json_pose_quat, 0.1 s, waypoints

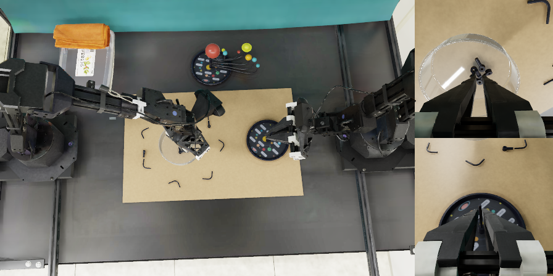R 6 -178 53, 2 86 -51, 100 -3 -1, 1. L -4 59 44, 0 -1 -100, -72 -70 1, 5. Camera -303 -6 1066, 29 0 -96, -3 -100 -1
{"right": {"position": [0.006, -0.178, 0.053], "rotation": [0.350, -0.625, -0.603, -0.352], "gripper": 0.001}, "left": {"position": [-0.004, 0.059, 0.044], "rotation": [0.006, 0.921, -0.388, 0.002], "gripper": 0.005}}

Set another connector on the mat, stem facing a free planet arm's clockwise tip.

{"right": {"rotation": [0.349, -0.625, -0.602, -0.354], "gripper": 0.000}, "left": {"position": [-0.002, 0.061, 0.035], "rotation": [0.000, 0.922, -0.388, -0.002], "gripper": 0.004}}
